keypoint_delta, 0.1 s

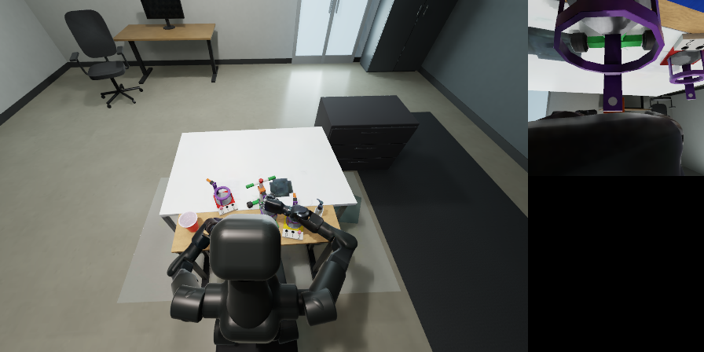R 10 963 621, -31 54 78, -93 -1 -36, 57, tips -55 85 167, -60 158 180, -50 91 113, -69 94 108, -86 95 101. L -95 1091 473, 30 87 -38, 78 1 63, 13, tips -4 121 150, -4 160 159, 16 107 102, 27 112 103, 43 113 105. Camera 1141, 0 78 63, 100 0 0

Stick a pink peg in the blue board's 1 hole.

R500500501507498503497498501t500501500i500499500 L501501500494500493510500506t500500500
